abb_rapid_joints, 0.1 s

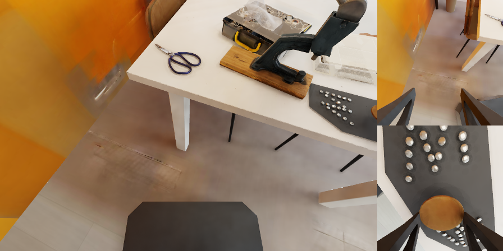R joints -98 81 115 -92 -77 36 67, 447 -470 47, 2 2 -100, 76 -65 0, 59. L joints -31 -57 54 123 77 -3 -72, 410 450 179, 73 -13 -67, -17 -99 1, 64. Torso joints 140. Base. Camera 218 23 383, 50 0 -87, 0 -100 0
T_ROB_R: MoveAbsJ [-98.2,81.4,115.3,-92.4,-77.1,36.5,66.9], vmax, fine, tool0;
T_ROB_R: g_MoveTo 58.8;
T_ROB_L: MoveAbsJ [-31.1,-57.4,54.1,123.2,76.6,-2.7,-71.7], vmax, fine, tool0;
T_ROB_L: g_MoveTo 64.1;
Set_torso [140.0];
Set_base [0.0,0.0,0.0];

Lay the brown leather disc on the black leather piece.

T_ROB_R: MoveAbsJ [-97.7,81.2,115.4,-91.3,-76.4,36.9,65.7], vmax, fine, tool0;
T_ROB_R: g_MoveTo 18.6;
